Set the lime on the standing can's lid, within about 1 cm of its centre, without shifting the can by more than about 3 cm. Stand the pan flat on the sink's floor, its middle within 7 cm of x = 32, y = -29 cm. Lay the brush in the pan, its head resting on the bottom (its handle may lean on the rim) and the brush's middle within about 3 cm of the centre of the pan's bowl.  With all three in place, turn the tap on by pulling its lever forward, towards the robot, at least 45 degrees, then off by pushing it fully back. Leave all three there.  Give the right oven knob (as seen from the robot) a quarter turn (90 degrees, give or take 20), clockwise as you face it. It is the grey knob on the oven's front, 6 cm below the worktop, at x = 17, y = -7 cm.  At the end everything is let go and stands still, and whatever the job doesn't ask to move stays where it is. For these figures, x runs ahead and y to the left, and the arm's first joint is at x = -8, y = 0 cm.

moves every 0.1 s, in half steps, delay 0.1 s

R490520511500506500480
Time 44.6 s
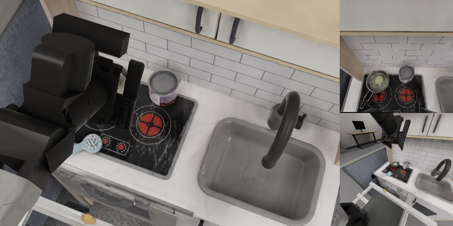C566 R479647321524566572594503467074

R480540523502512498480
R470566534502518498491
R468586535500524498509
R476586537500530498500
R493564531502528498500
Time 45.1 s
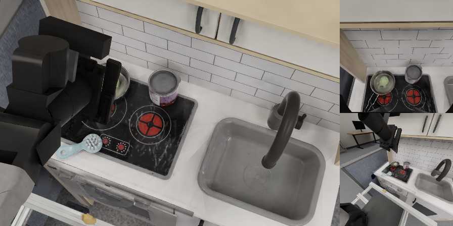C566 R472654326527564572593502463054

R495564532503530496500
R491570533503530496500
R484584538503532496500
R486574526500526498500
R490574525500526498500
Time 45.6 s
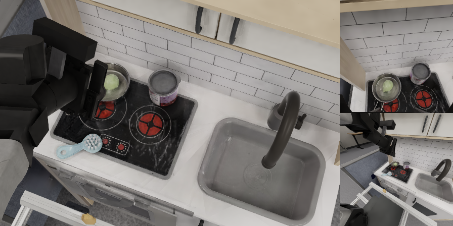C566 R466666333537562569588502452054

R490572527503528496500
R484580534503528496500
R484576522499524496500
R495570515499520496500
R508558511501518496500
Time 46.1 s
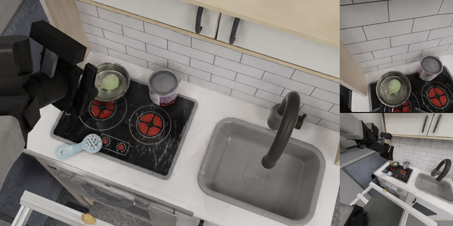C566 R462677340545561565582501442054

R510556512501514496500
R507558507498510498500
R504554503496508497500
R502548500494506497500
R502544498494506497500
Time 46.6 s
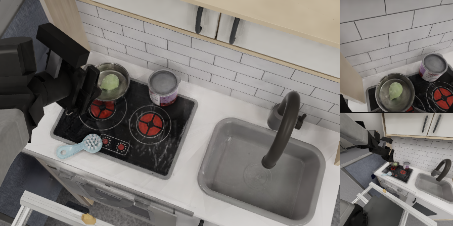C566 R462683343549559564578503438054

R502544498494506497500
R503546496494506497500
R501546496494504497500
R501540494492504497500
R502536490492504499500
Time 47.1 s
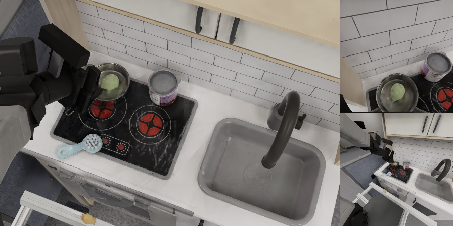C566 R462686345550558564577503436054

R502534486492504499500
R502530486492502497500
R502530486492502497500
R504530487492502497500
R502528486492502497500
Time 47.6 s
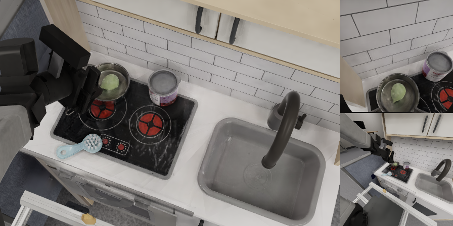C566 R462687345551558563577503436054

R502522488492502499500
R501510494
hold
hold
hold
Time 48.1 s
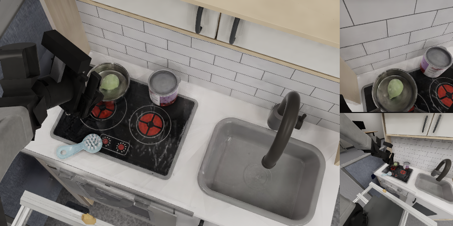C566 R462690344552560561576500435054

R514502516
R529504535
R540504555
R544498564
R530492552504494501500
R517502543506492501500
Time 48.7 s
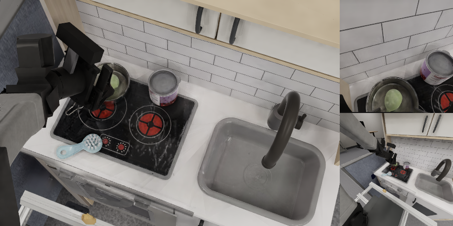C566 R468693349554561558574498433054

R508512536506490501500
R506518537506492503500
R505518529506494503500
R502508525508494501500
R498502522510494502500
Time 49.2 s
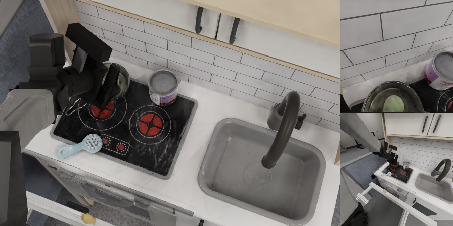C566 R470699352553562558575497434054

R497504518508494501500
R496512510506494501500
R495520503502494502500
R494522501
R495514505
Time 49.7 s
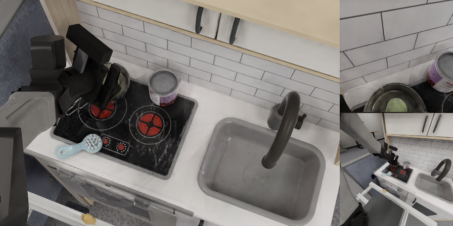C566 R470700353553560560575499434054

R495508507502494502500
R497508506
R495506505
R495506503
R495506503
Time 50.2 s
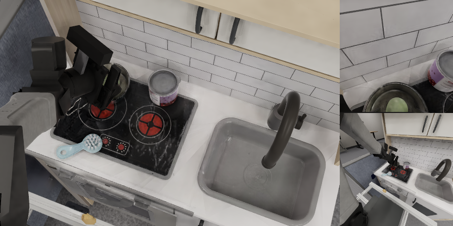C566 R470701353553560560575500434054

R497506504
R497504504
R498504500
R498504498
R501504496
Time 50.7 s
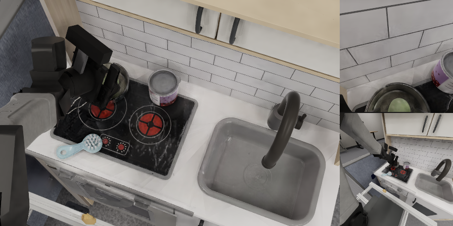C566 R469701354551560562577501436054

R501504496
R501504496
R501504496
R501504496
R501504496
R501504496
R501504496
R501504496
R501504496
R501504496
R501504496
R501504496
R501504496
R501504496
R501504496498502500493
R501504496498500500493
R500502498500500500487
R502496502502500500487
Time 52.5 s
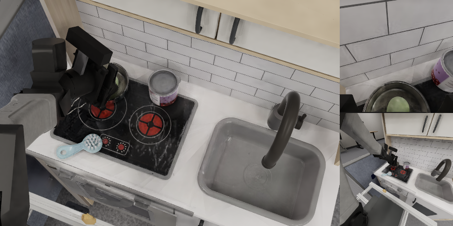C566 R469702354551560561577500436043

R500496502502500500487
R499494504502500500487
R501494504502502500493
R501494504502502500487
R499494504502500500493
